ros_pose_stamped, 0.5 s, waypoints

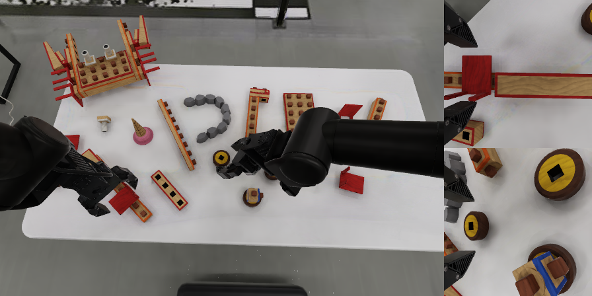R 474 77 42, 26 42 -87, -85 52 0, 73. L 353 357 56, -3 -3 -100, 75 -67 0, 79. Camera 213 86 740, 39 1 -92, 2 -100 0
right_pose: {position: {x: 0.4741, y: 0.0767, z: 0.0415}, orientation: {x: -0.472, y: 0.844, z: 0.123, w: 0.224}}
right_gripper: {position: 0.0726}
left_pose: {position: {x: 0.3528, y: 0.3574, z: 0.0558}, orientation: {x: 0.913, y: 0.408, z: -0.018, w: 0.007}}
left_gripper: {position: 0.0794}

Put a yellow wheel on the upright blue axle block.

right_pose: {position: {x: 0.4844, y: 0.0905, z: 0.0171}, orientation: {x: -0.487, y: 0.834, z: 0.132, w: 0.223}}
right_gripper: {position: 0.0733}
left_pose: {position: {x: 0.3529, y: 0.3572, z: 0.0561}, orientation: {x: 0.913, y: 0.408, z: -0.018, w: 0.007}}
left_gripper: {position: 0.0795}
